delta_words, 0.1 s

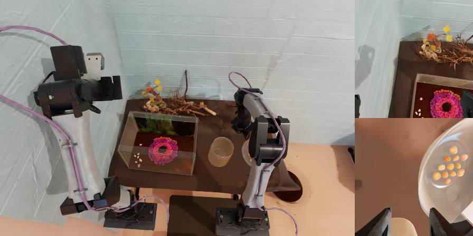R 315 817 433, 20 95 -24, 60 -31 -74, 35. L -235 457 416, -3 69 72, 100 -1 5, 90. Camera 914, 0 84 55, 100 0 0

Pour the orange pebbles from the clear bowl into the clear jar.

R right 7 near 6 tipnear 2 tipright 2 open 1 L right 0 tipaway 0
